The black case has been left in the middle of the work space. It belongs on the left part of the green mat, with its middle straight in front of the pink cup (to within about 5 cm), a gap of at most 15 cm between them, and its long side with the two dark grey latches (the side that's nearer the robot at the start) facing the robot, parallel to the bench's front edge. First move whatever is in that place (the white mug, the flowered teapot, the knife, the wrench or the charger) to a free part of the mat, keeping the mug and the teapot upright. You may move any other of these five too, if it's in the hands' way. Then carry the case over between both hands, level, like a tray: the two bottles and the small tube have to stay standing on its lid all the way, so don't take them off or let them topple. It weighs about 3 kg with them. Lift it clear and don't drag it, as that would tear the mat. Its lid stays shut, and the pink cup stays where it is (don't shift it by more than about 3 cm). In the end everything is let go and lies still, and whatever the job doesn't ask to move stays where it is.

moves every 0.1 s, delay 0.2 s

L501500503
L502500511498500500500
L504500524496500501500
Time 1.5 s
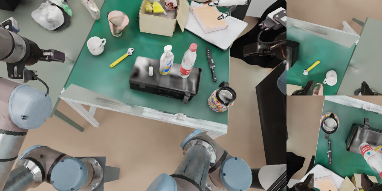C565 R594619343500587549400499502087 L413624344499589546400498503088

L506501542494500501500
L508505560492501502500
L509512578489501502500
L509522594487501502500
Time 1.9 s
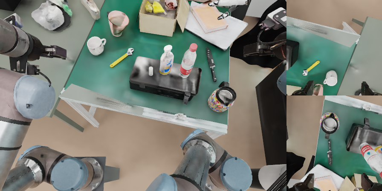C565 R594619343500587549400499502087 L414624349499590543400497503088

L507535608486501501500
L503550619484501501500
L501544594488500500500
L497557598487500500500
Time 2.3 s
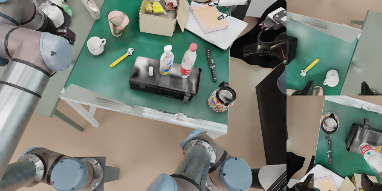C565 R594619343500587549400499502087 L417629370497594534400495504088

L493572600487500499500
L493560579489500499500
L489576585488500499500
L485589585488500498500
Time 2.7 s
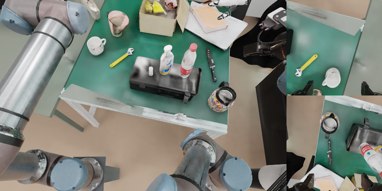C565 R594619343500587549400499502087 L418642394497597523400495505088

L487574567490500499500
L484587569490500498500
L481594565489500498500
L479602563489500498500
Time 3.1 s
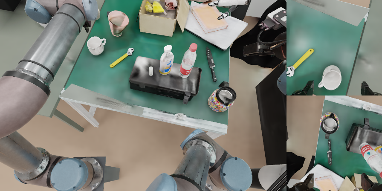C565 R594619343500587549400499502087 L416660413497599513400497505088

L478602556490500498500
L480591545491500498500
L484570532493500498500
L489547520496500498500
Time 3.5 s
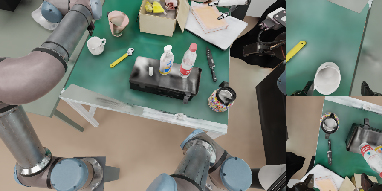C565 R594619343500587549400499502087 L412683428498600504400498505088

L494527512
L496514506
L498507504
L499503502
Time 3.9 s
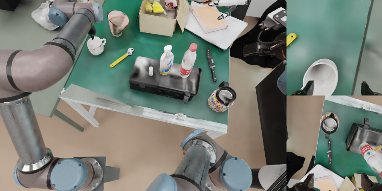C565 R594619343500587549400499502087 L409696434500600500400500505088

L499502502
hold
hold
hold
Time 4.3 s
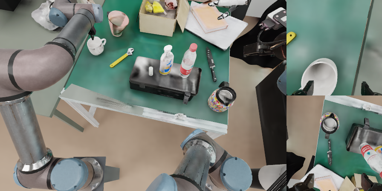C565 R594619343500587549400499502087 L409697435500600500400500505088

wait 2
L500504499500500500460
L500508499500500500460
L500512499500500500460
L500516499
